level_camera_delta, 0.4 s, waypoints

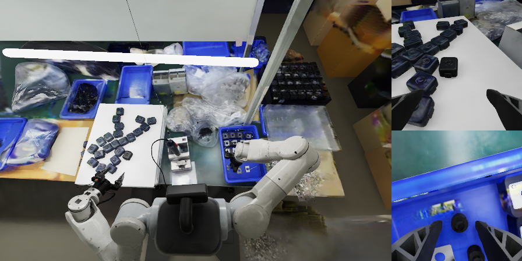R 223 1163 342, -13 99 2, 21 1 98, 43. L -447 1014 255, 28 56 78, 94 1 -34, 82. Camera 1197, -1 89 45, 100 1 0

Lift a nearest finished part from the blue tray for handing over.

R499466503501500500511
